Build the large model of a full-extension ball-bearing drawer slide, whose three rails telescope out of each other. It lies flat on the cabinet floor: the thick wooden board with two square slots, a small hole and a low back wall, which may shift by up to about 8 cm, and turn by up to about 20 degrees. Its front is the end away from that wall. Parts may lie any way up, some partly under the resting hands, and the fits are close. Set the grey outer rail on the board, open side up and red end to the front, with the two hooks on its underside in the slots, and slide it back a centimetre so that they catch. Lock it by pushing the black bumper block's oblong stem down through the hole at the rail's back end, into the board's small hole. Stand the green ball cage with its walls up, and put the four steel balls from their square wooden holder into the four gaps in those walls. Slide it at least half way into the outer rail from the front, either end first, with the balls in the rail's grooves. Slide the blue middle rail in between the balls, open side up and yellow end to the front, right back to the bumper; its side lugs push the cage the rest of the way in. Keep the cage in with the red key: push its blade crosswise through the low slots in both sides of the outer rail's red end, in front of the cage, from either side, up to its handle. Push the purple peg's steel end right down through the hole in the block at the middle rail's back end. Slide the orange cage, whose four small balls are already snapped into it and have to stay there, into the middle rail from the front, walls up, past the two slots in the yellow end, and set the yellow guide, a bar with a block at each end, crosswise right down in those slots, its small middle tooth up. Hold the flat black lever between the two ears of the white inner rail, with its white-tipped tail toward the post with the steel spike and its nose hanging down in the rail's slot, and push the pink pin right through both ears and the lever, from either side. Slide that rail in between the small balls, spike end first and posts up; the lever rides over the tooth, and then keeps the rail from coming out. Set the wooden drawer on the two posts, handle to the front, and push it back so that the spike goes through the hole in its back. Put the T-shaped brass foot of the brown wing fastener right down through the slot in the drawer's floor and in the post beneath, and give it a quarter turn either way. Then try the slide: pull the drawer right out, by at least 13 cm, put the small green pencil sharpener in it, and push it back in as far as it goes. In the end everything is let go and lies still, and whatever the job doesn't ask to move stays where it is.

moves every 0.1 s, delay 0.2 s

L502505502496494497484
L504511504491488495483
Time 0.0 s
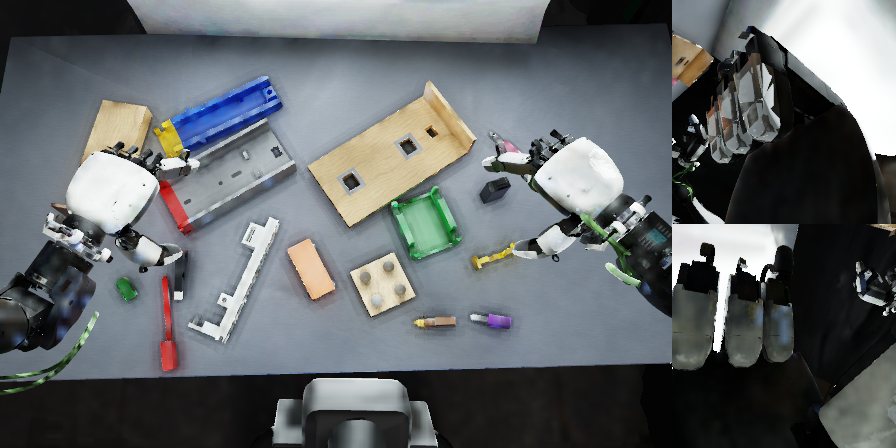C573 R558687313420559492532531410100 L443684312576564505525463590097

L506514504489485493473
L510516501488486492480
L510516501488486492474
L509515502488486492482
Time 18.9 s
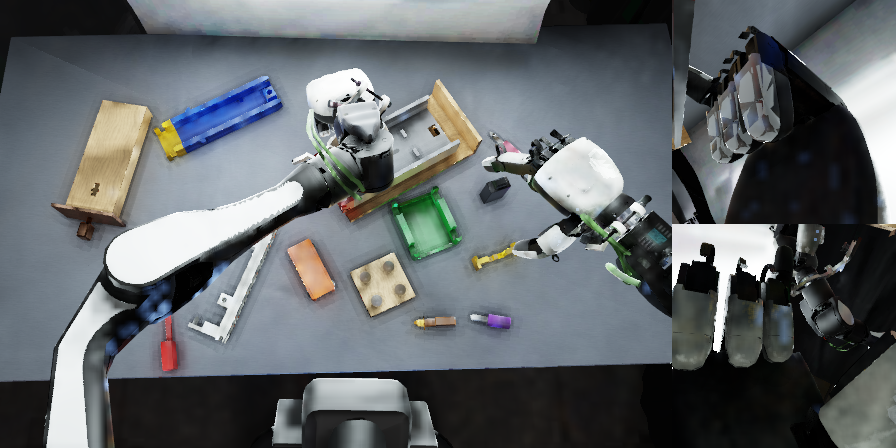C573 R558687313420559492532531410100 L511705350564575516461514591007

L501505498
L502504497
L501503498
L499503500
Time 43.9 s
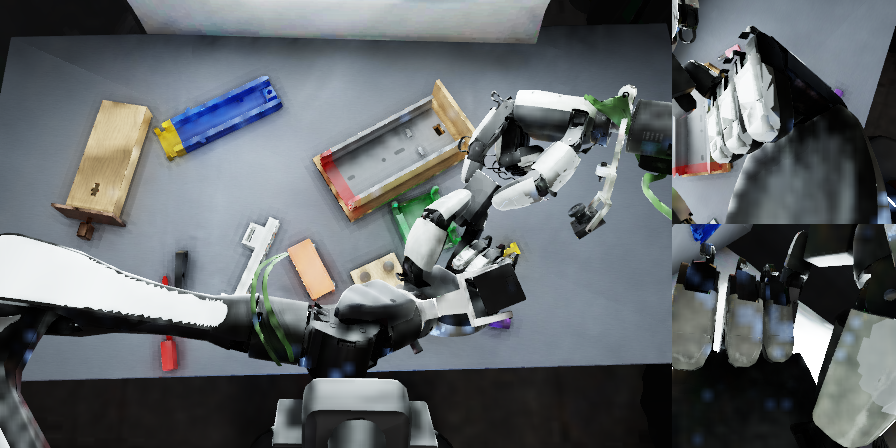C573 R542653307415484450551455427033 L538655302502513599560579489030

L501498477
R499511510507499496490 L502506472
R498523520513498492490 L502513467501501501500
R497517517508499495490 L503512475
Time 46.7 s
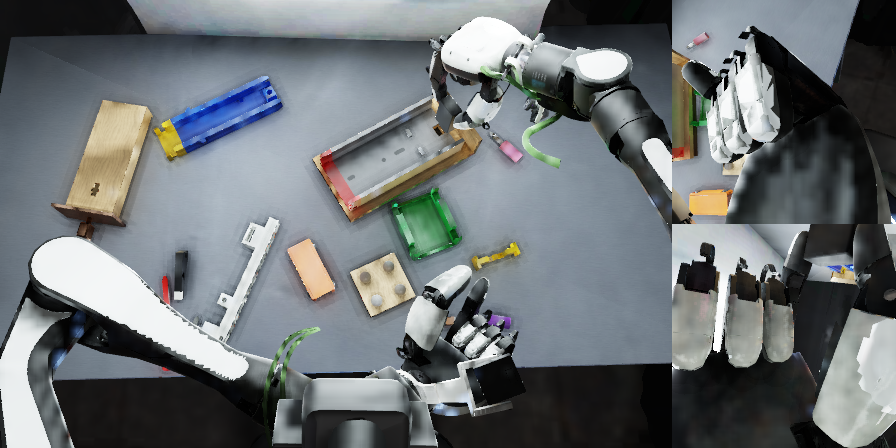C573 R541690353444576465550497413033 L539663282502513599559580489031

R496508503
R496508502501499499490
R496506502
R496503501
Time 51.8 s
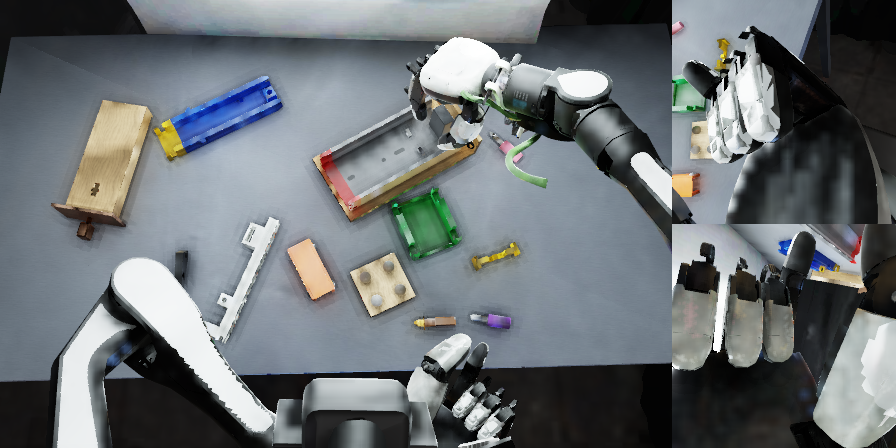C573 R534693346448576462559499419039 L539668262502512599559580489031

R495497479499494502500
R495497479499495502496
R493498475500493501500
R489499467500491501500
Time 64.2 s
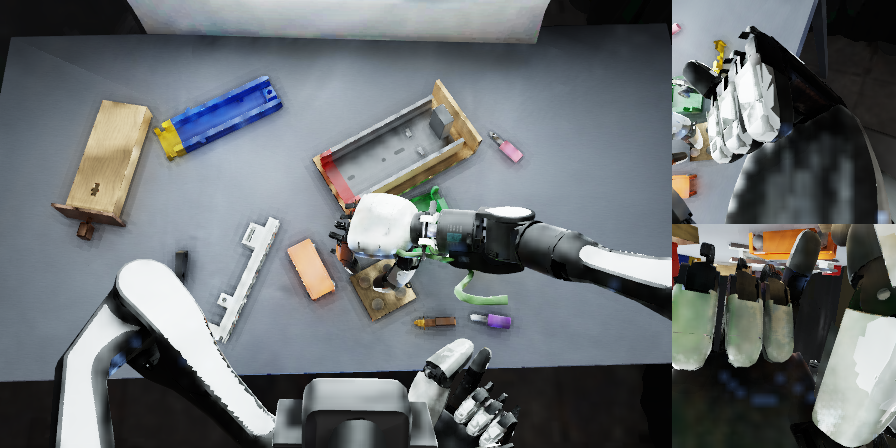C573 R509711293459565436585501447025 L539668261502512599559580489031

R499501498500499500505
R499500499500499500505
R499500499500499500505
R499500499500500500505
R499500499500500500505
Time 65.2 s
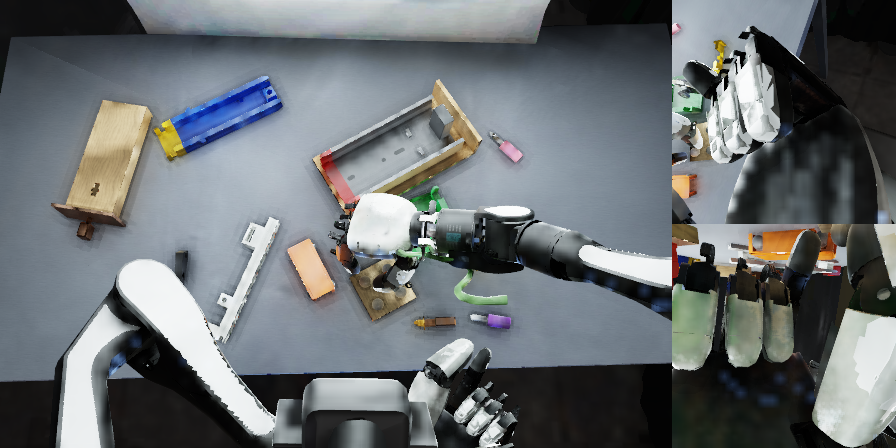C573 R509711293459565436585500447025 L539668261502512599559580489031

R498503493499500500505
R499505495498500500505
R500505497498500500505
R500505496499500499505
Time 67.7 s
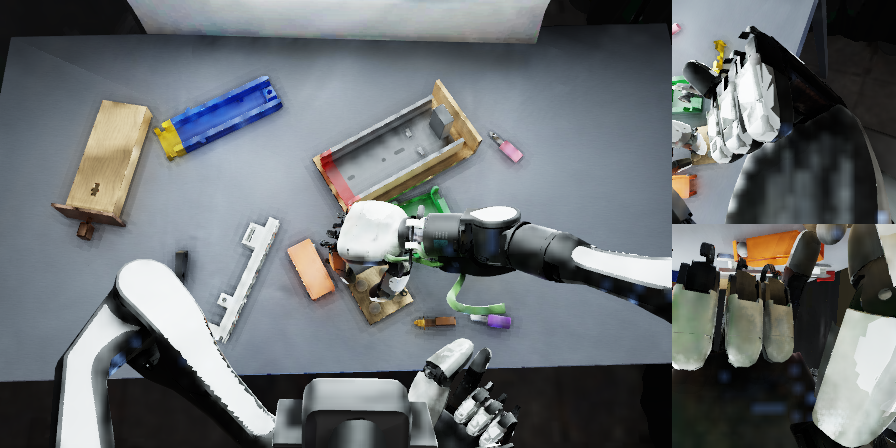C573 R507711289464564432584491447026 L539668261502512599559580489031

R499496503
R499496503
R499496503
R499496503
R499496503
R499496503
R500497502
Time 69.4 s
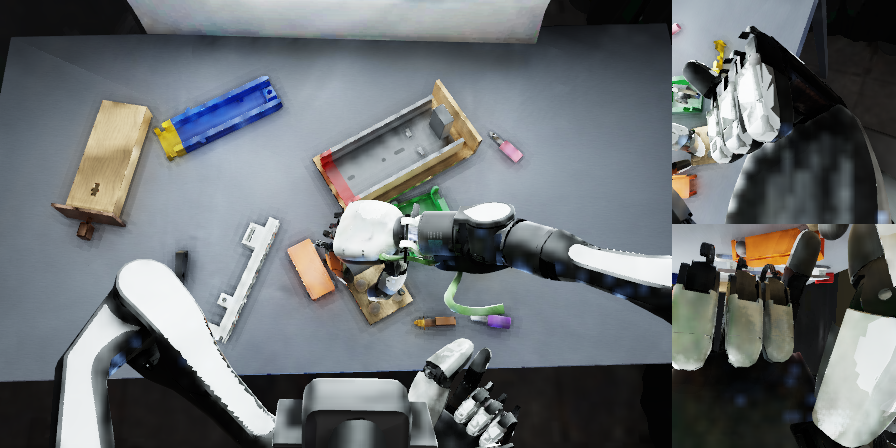C573 R507710290466565432585490448026 L539668261502512599559580489031

R499505499
R499504499500500500480
R500503498500500500480
R500503498499500499488
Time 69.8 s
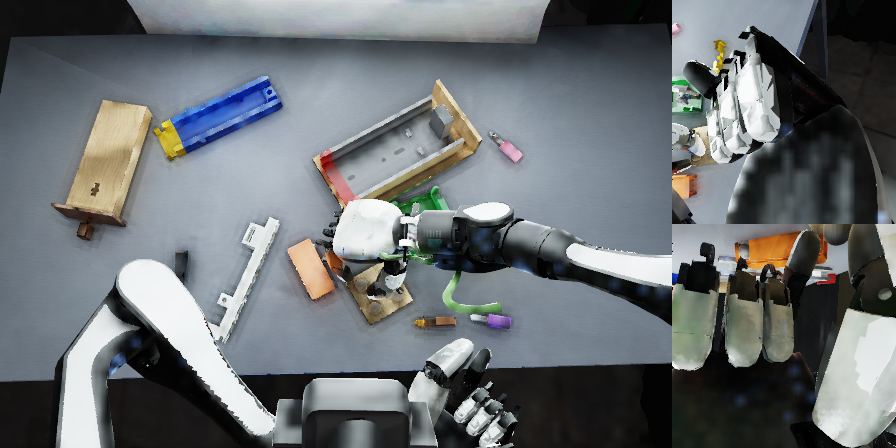C573 R506711290466565432585490448025 L539668261502512599559580489031

R501503498
R500502499
R500502499
R500502499
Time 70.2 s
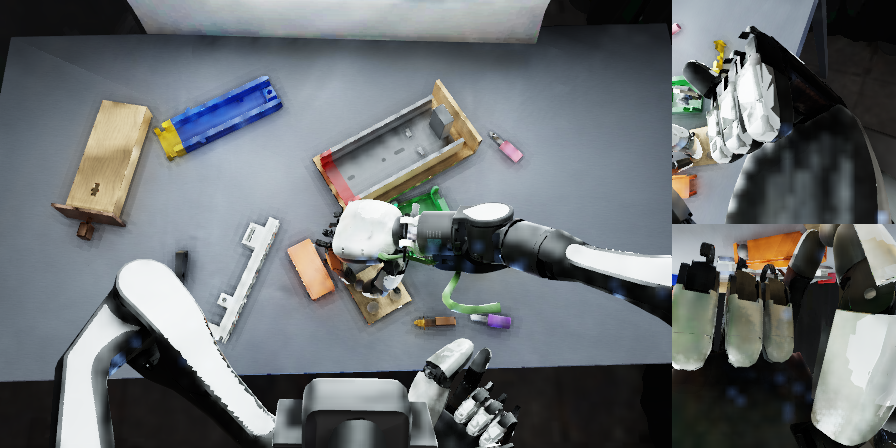C573 R506711290465564432584490447012 L539668261502512599559580489031

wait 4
R500502500
R500503500
R500503499500499500490
R500503499500499500490
R501502499500500500492
R501502499500500500492
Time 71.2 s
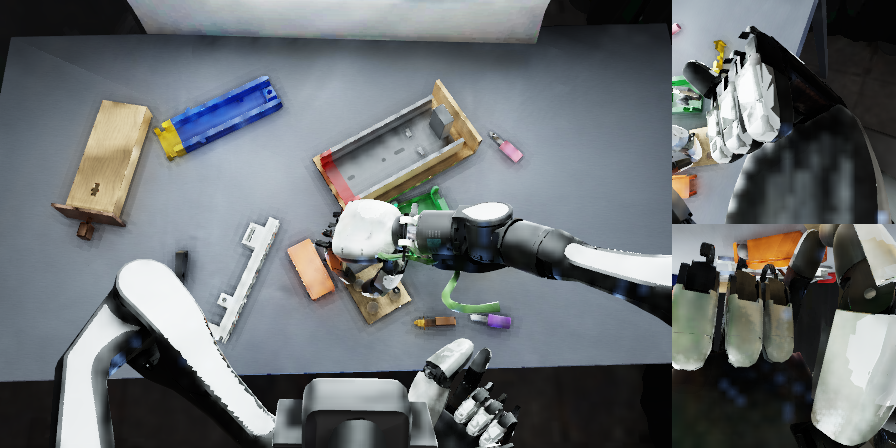C573 R506711290465564431585490448012 L539668261502512599559580489031

R501502499500500499492
R501503499
R501503500
R501502500
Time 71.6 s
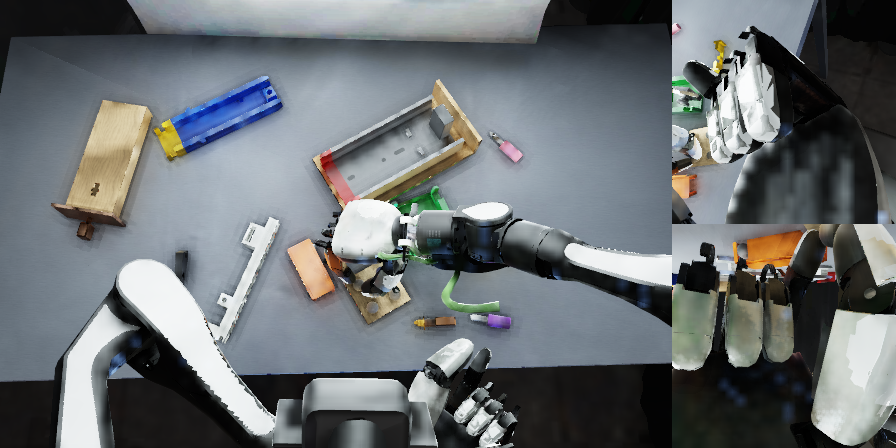C573 R506711290465564431585490448012 L539668261502512599559580489031

R501502499
R501502499
R501502500
R501502500
R501502500
R501502499
R501502499
R501502499
R501502500
R501502500
R501499500
R500496500
R501494500
R500492500500500501492
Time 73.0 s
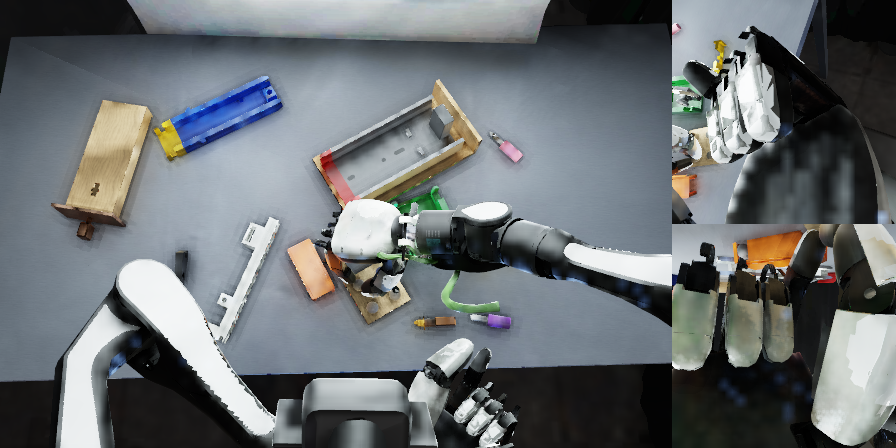C573 R506711290465564431585489448012 L539668261502512599559580489031

R504482502501499502492
R507472505501497502492
R519474513505491502492
R530482522510486502492
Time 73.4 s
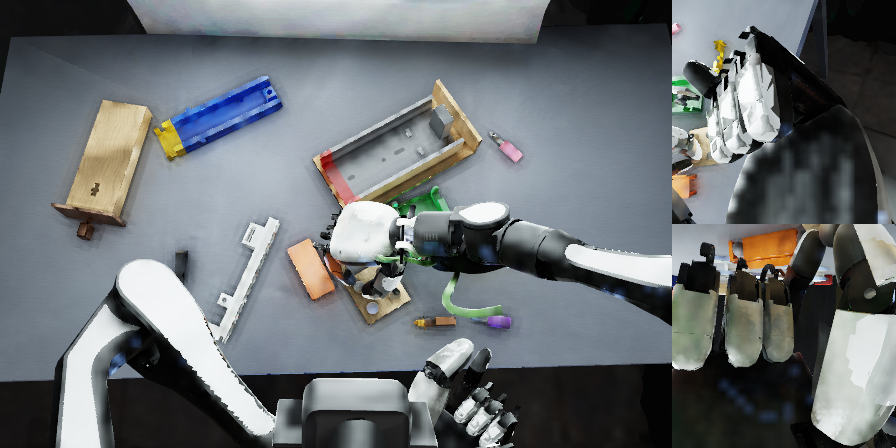C573 R506709289468565431585488449012 L539668261502512599559580489031

R537489524510486502492
R539492525509486502492
R538492523508485502492
R536492522508485502492
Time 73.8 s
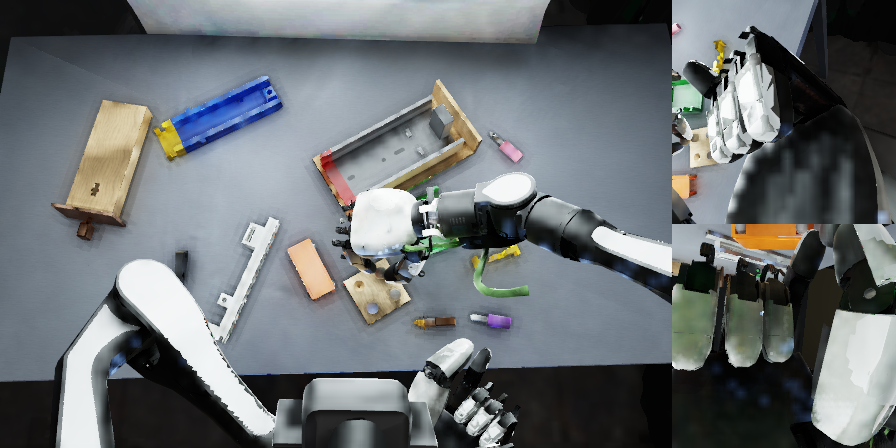C573 R516705294481572433594494467012 L539668261502512599559580489031

R536492522508485502492
R534492520508486502492
R522493513505492502492
R517493510503493502492
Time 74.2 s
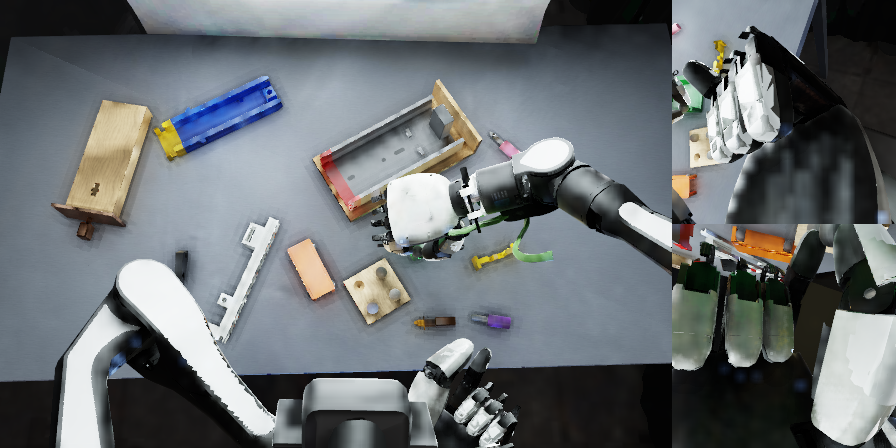C573 R530704302494580440599498488012 L539668261502512599559580489031

R517493510503491502492
R518493511504491502492
R515493509503494502492
R510496506502496502492
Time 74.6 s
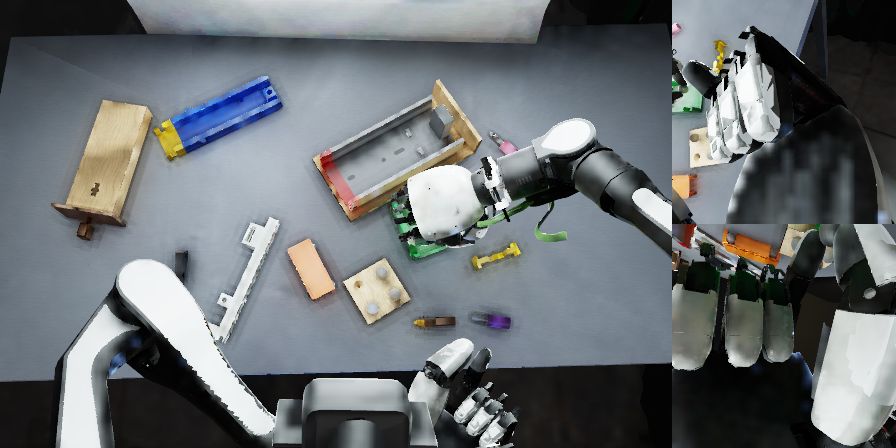C573 R537704306501584446600499500012 L539668261502512599559580489031

R507499504501497502492
R506500503500497501492
R506500502500497501492
R505500503
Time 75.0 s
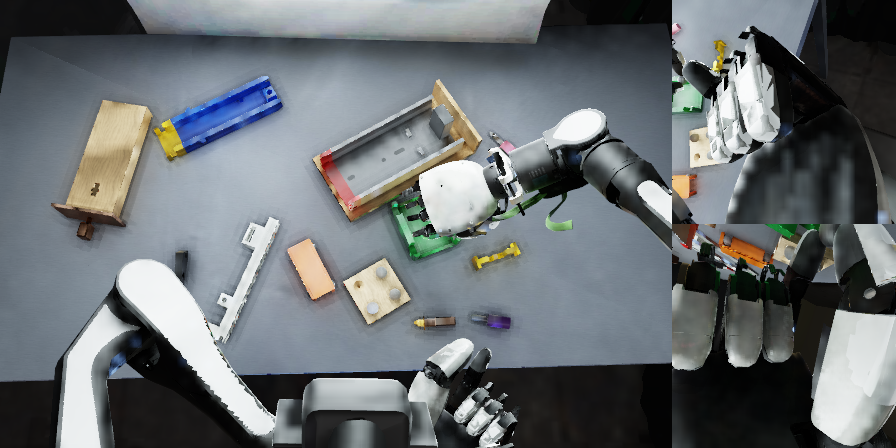C573 R541705308504586449600499507012 L539668261502512599559580489031

R506500503500498502492
R505499503501498502492
R503497502
R501495500
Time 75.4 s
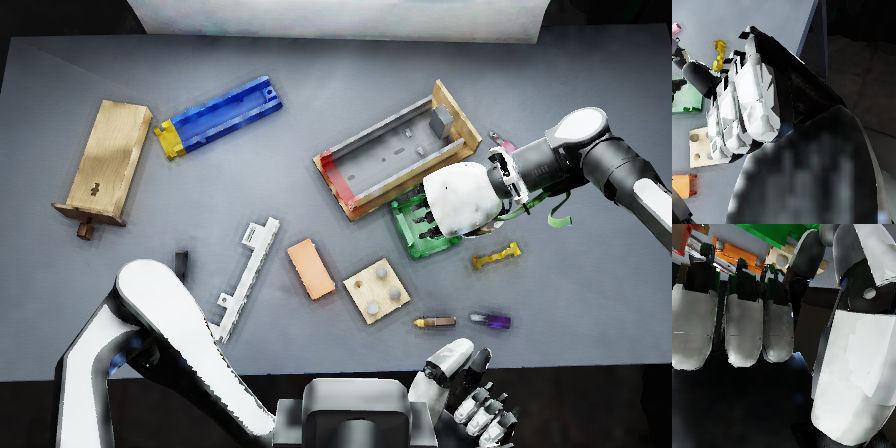C573 R543707309506587451599499511012 L539668261502512599559580489031

R500494500
R501494501
R501493501
R501494501
R501495500
R500496501
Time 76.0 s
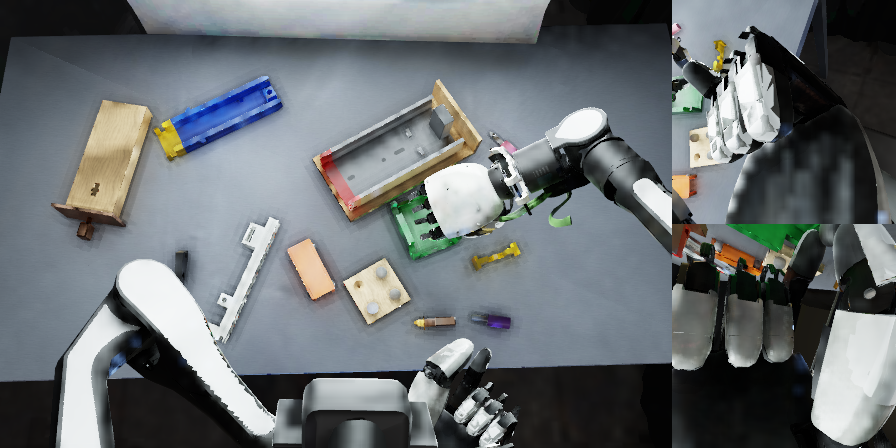C573 R544707309506587451599499512012 L539668261502512599559580489031

R500497501
hold
hold
hold
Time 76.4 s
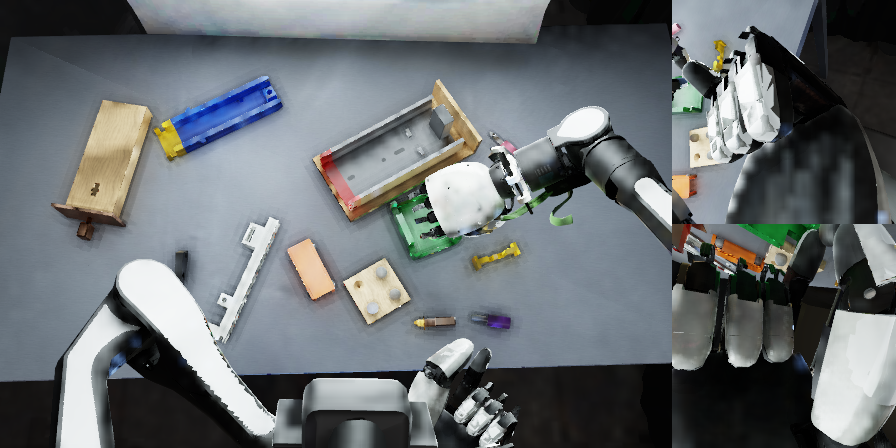C573 R544707309506587451599500512012 L539668261502512599559580489031

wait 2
R501501500 L503488509505499496500
R501502499 L506476517510498492500
R501502498 L505477517509498492500
R501504499 L503477517510498492500
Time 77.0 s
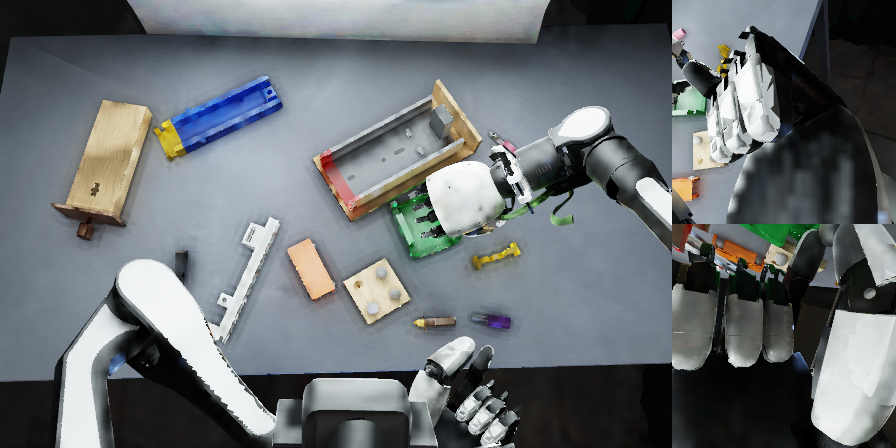C573 R544706310505587451599500511012 L540665263502508600562578492031

R501506499 L503473518513498491500
R500505499 L503478515511498493500
R500506499 L502477514511499493500
R498507499 L502471514513499492500
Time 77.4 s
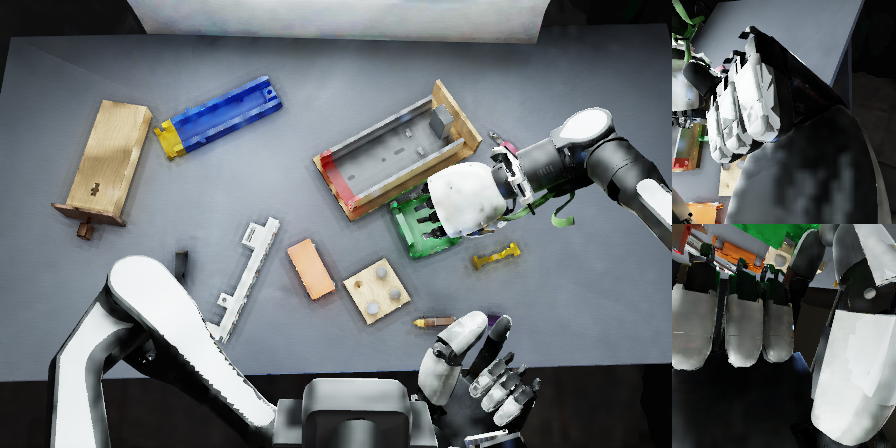C573 R544707309505587451599500511012 L542654269500493600571570505031

R498507499 L501476512511499494500
R499505499499499500531 L500476511511499494500
R499503499500500500531 L500470511514499492500
R499502499500500500522 L499478508511499494500
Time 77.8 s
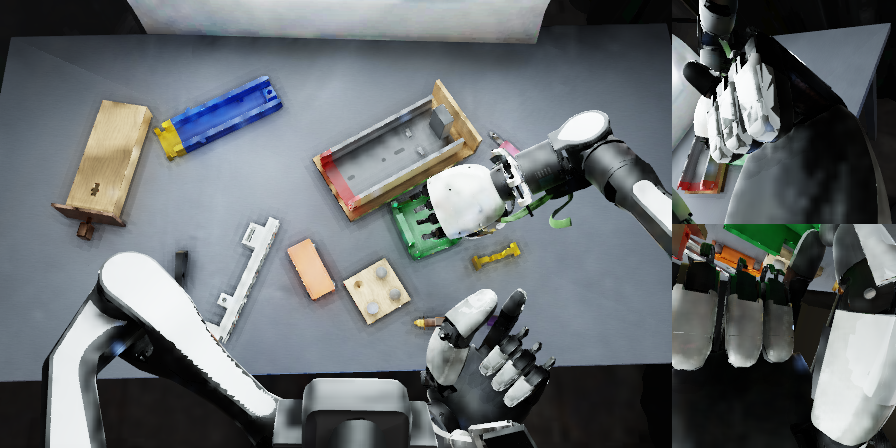C573 R544709310505587451599500511013 L543644274498478597577561516032

R500498499500500499514 L498476507512499494500
R500494499499499499509 L498470506515500493500
R500494499500499500507 L498479505511500495500
R511486495501500500506 L497479503512500495500
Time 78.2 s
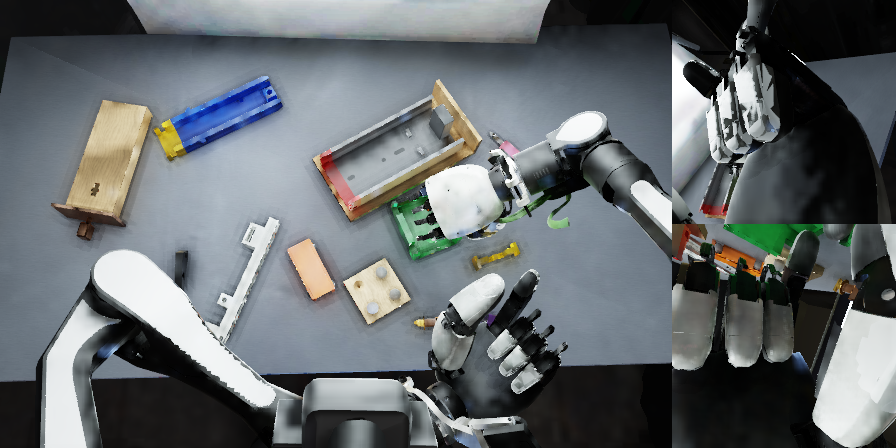C573 R543709309505587451599501511029 L542634276495462592583550526032

R521477489500500500506 L497472501516500494500
R531475486500500499505 L496471500517500494500
R536479485501501499505 L496474499515500495500
R533484486501501499505 L496480499513500496500
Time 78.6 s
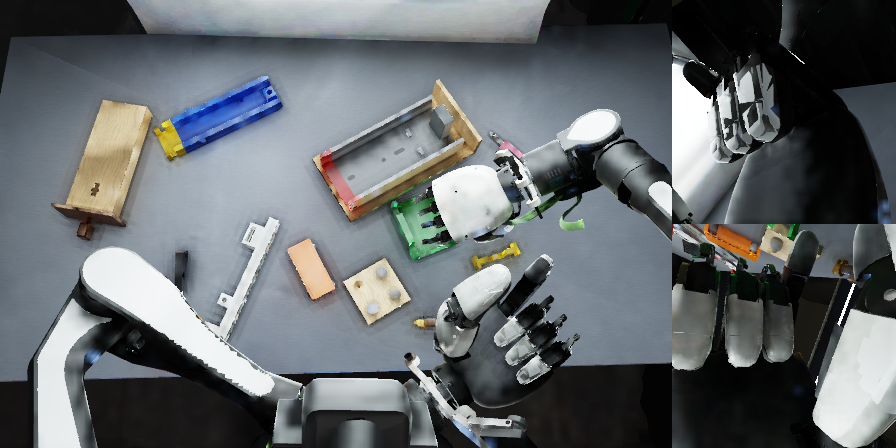C573 R546703306504587450599502512031 L541623276491445583587537534032

R533484485500501498505 L496481497513500496500
R533482484500501499505 L496480495514500496500
R530484485500501500505 L497482495513500497500
R532484485500501499505 L496483494513500497500
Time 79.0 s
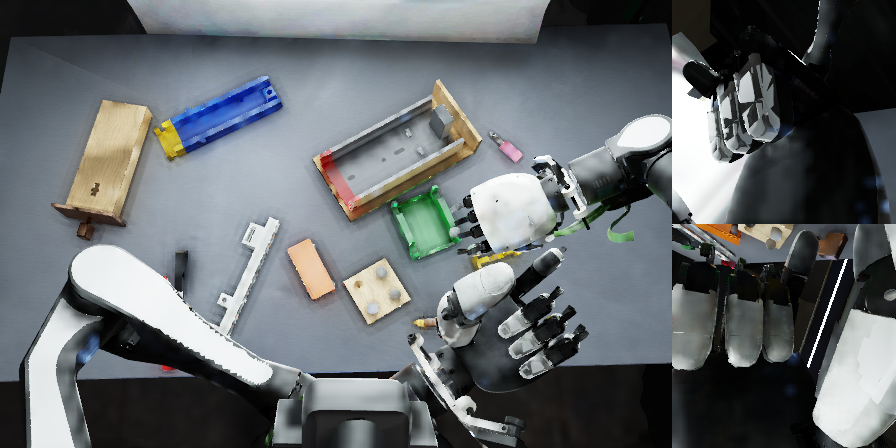C573 R557696300505587451599501512031 L540614275487431572589524539032

R532483484500501499505 L496484492514501497500
R530483484500501499505 L496485493513501497500
R531483484500501499505 L496485491515500498500
R532482483500501500505 L496484487518500498500
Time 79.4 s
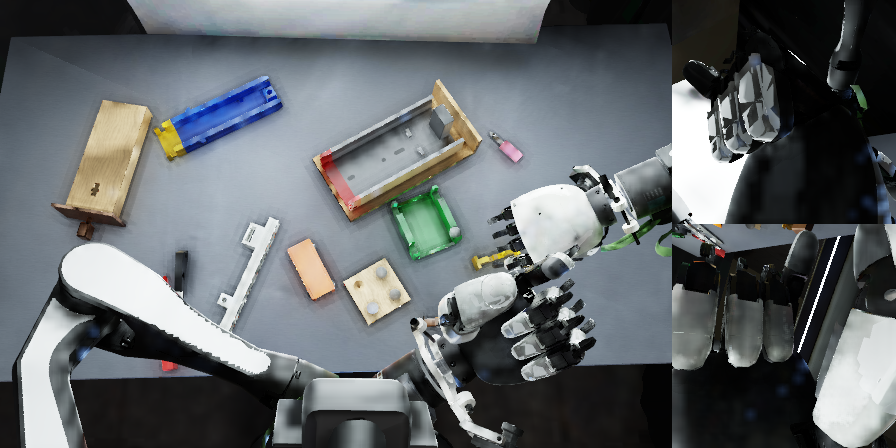C573 R568690294505587451599501512032 L539607271484420558590512541032

R523487488 L497490491512500498500
R512494495 L497492490513500499500
R504498500 L496490486517500499500
L496490482520500499500
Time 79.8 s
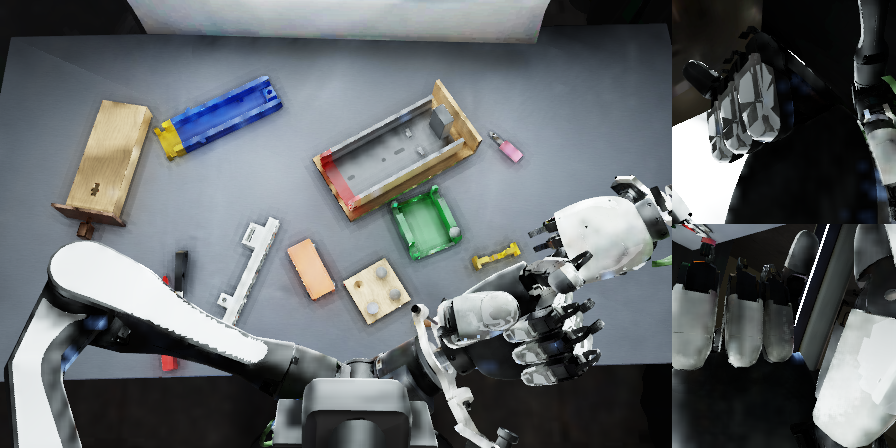C573 R577685289505587450599501511032 L537602267482411542591501541032

L496492482521500499500
L497496482521500500500
L497499482520500500500
L498502482520500501500
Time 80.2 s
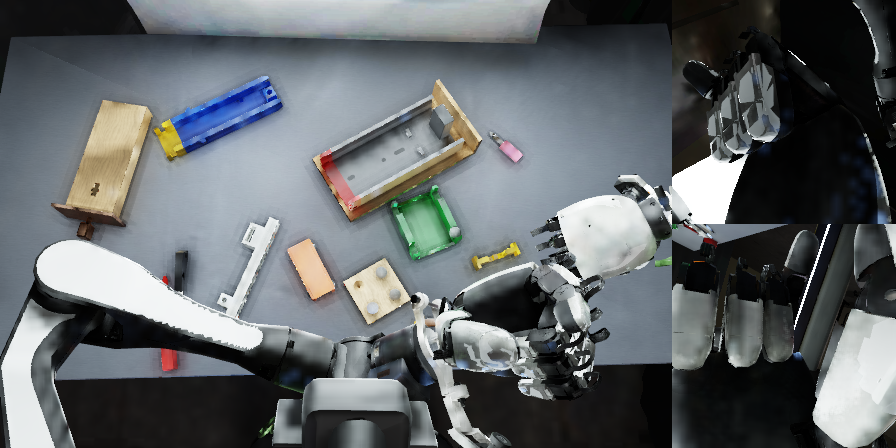C573 R578685289504587451599501511032 L535598259480403517591488539032

L499504482521500501500
L499508484521499502500
L499511485520499502500
L500514486520499503500
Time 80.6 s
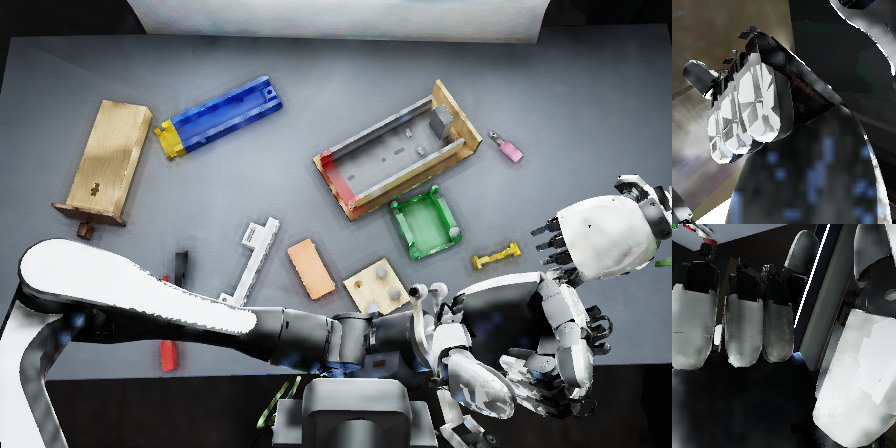C573 R578685289504587451599501511032 L534599250480403489592478533032

L501515486520498503500
L501518489520498503500
L501520490520498504500
L502523493521498505500
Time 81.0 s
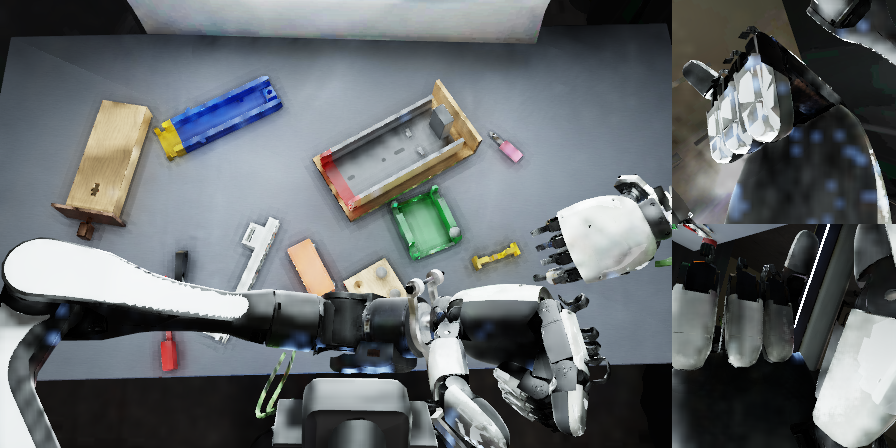C573 R578685289504587451599501511032 L534604244483409463592472526032

L501524495521498505500
L501526498520497504500
L501527499519497505500
L502529502520496505500
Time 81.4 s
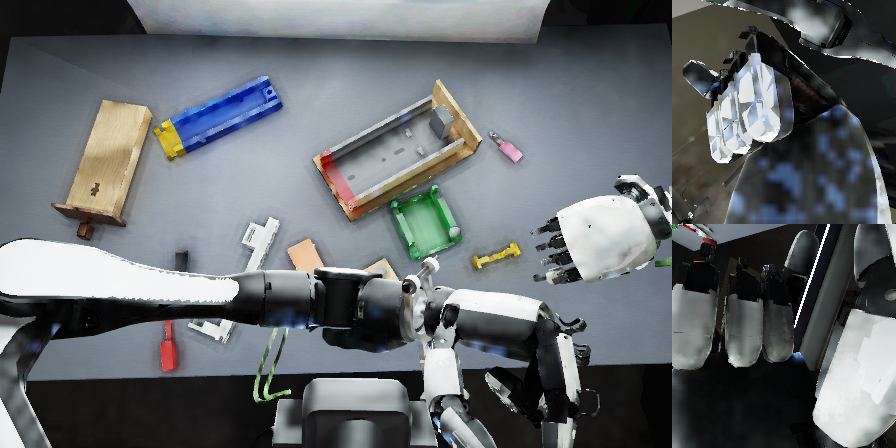C573 R578685289504587451599501511032 L535613239488422438593470520032

L501530504520496505500
L501531508519496506500
L500532510520496507500
L500533514520496507500
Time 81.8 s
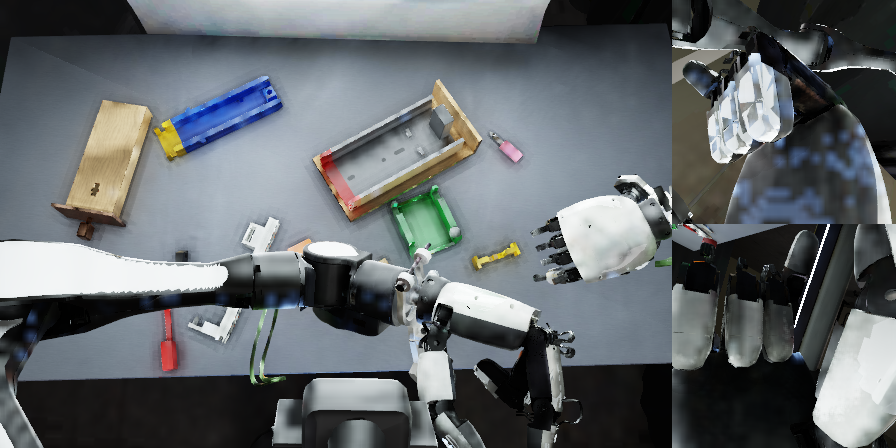C573 R578685289504587451599501511032 L535624239495441419595472515032

L499533516519495506500
L498533519519495506500
L497533520518495507500
L498521515512497504500
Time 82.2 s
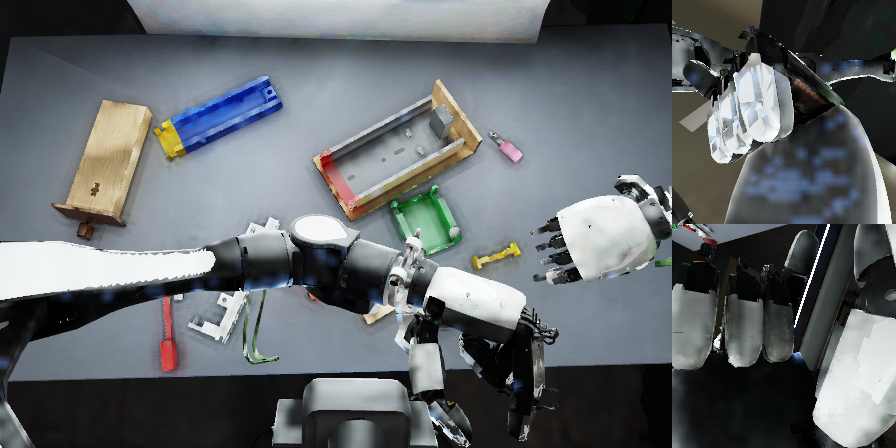C573 R578685289504587451599501511032 L535637243503465406596476512032

L497520516511497504500
L497525519514496505500
L497522517511497504500
L496522520511496505500
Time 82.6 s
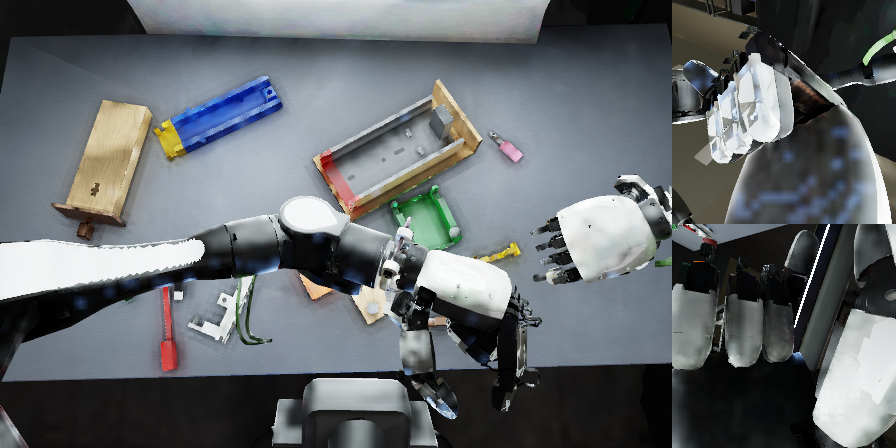C573 R578685289504587451599501511032 L534647249509484402597480512032

L495526522513496506500
L495524521512496505500
L494523523512496504500
L492525525513496505500
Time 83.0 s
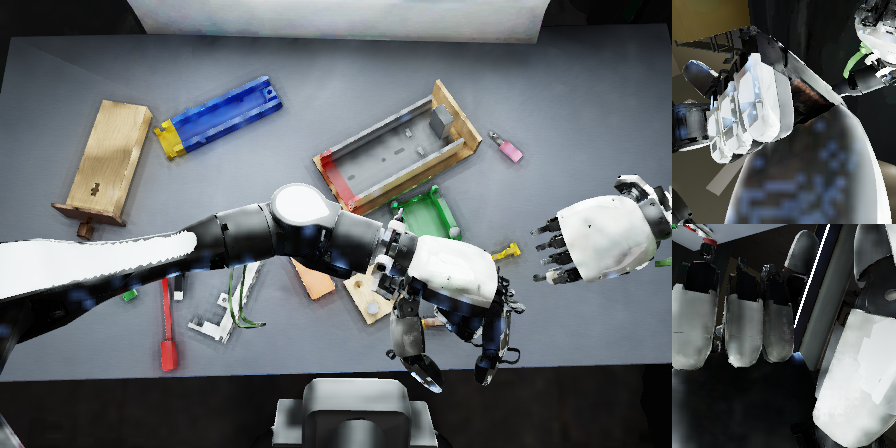C573 R578685289504587451599501511032 L532656255513501401598485513032

L492525524512496505500
L492525526512495505500
L491525527512496506500
L490526527512496506500
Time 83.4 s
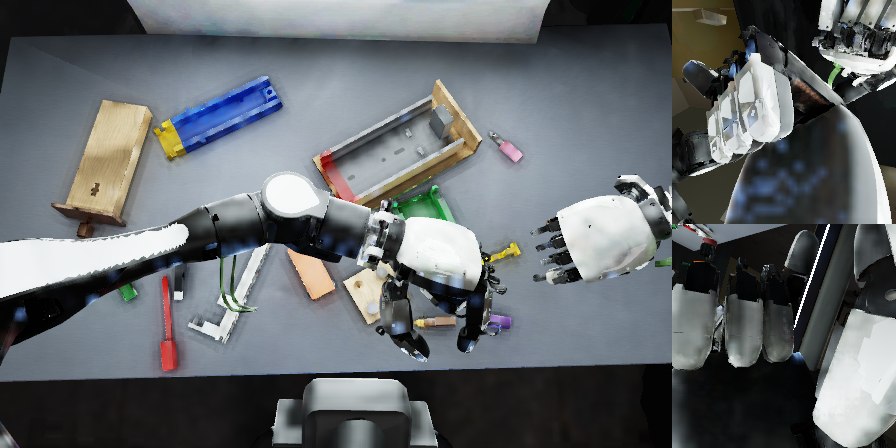C573 R578685289504587451599501511032 L530665264517519403598488515032

L489525528511495505500
L488525527511495505500
L487526528511496506500
L492517519507497504500
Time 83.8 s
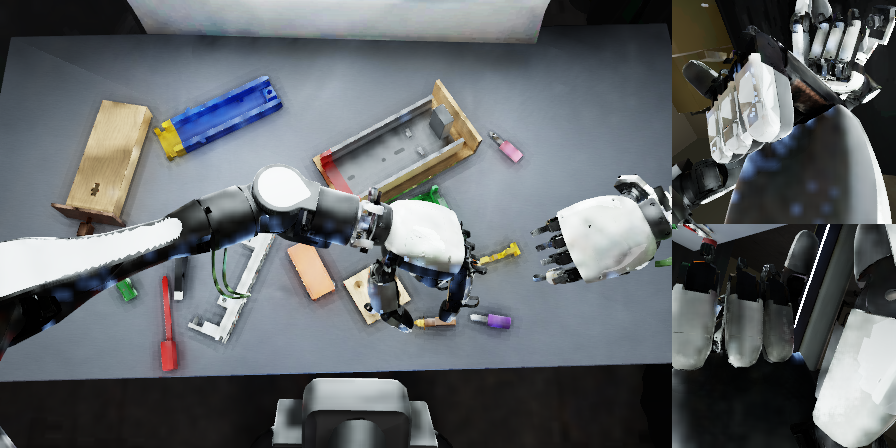C573 R578685289504587451599501511032 L526675274520536409598492518032

L492517519507497504500
L490521522509497504500
L487526526510497505500
L491518518506497504500
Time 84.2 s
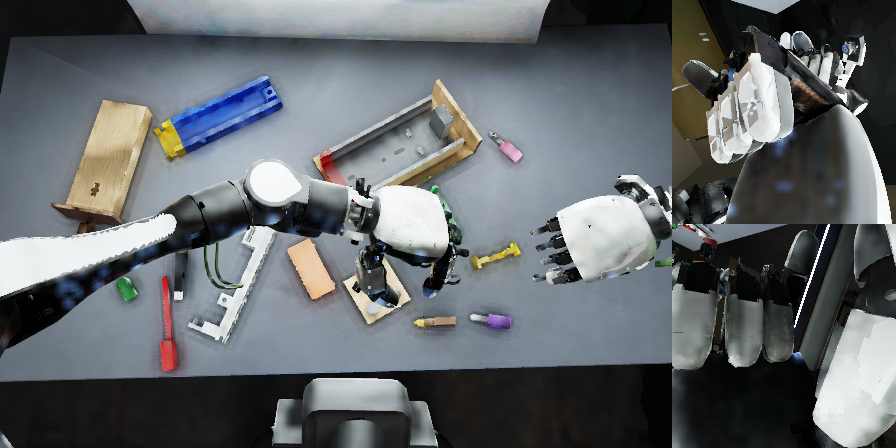C573 R578685289504587451599501511032 L522683282521548415598495521032

L492519516506497503500
L491523518507498503500
L490525518506497504500
L493520515505497503500
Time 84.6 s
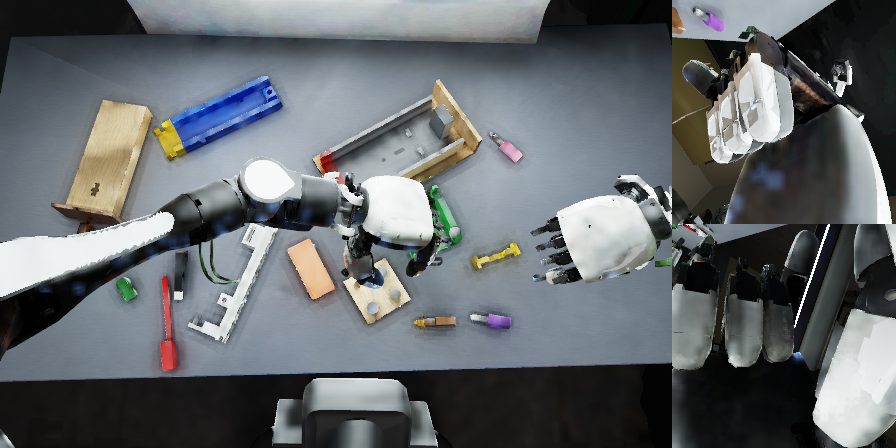C573 R578685289504587451599501511032 L518691290520558421597498524032

L497517507502498501500
L500516502
L501516500
L501513500
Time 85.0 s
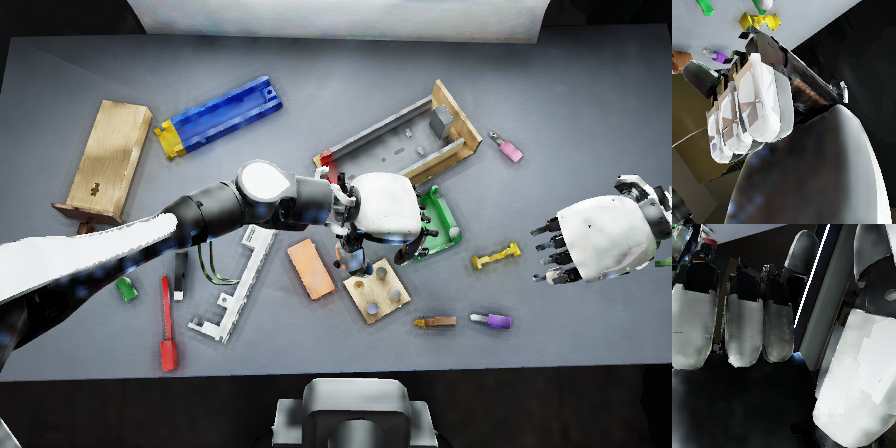C573 R578685289504587451599501511032 L516699295521564426596499526032

L501510500
L501508500
L500508500
L500508500
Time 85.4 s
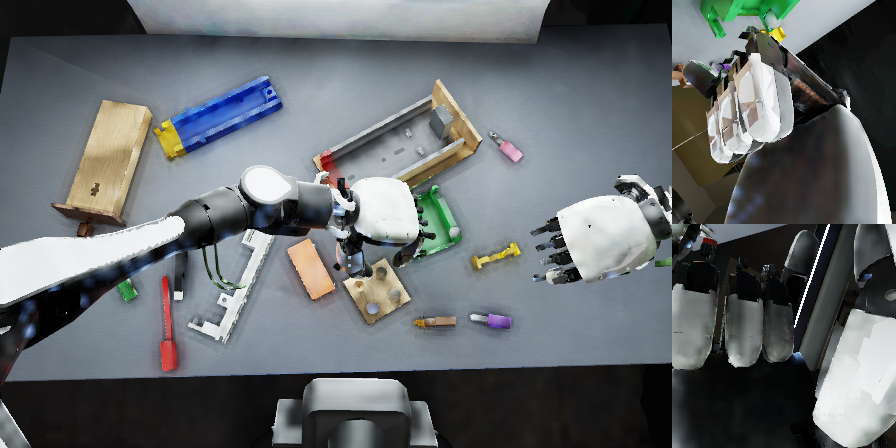C573 R578685289504587451599501511032 L516704295521564426596500527032

L500508500
L501506500
L501503499
hold
